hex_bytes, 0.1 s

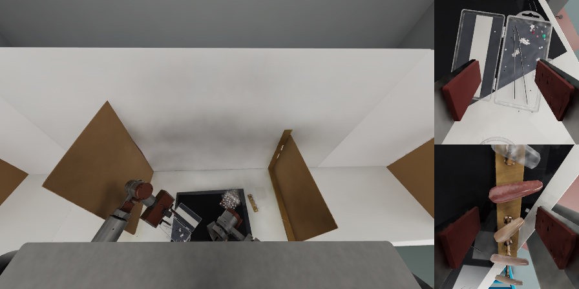R 18 952 121, 0 100 1, 52 0 -86, 50. L -232 862 223, 39 90 -18, -43 1 -90, 50. Base. Camera 970, 1 75 66, 100 -1 0

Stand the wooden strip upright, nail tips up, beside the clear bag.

80380581380080080065380080080080080080065C800800800
